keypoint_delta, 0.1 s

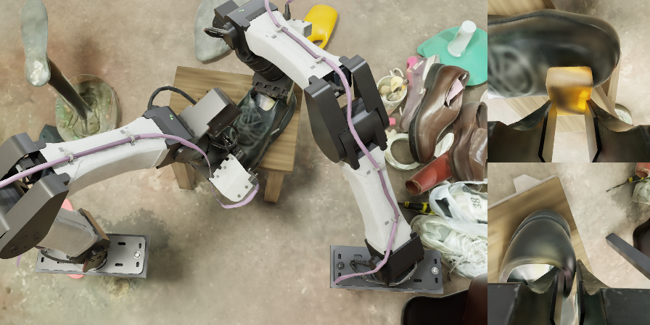R 86 962 441, 46 88 7, 81 -39 -44, 13. L -58 956 328, 36 93 9, -63 31 -71, 30. Camera 1292, 0 95 30, 100 0 0

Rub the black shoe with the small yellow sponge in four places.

R500500500511495494490505506 L538492467495499511482508493
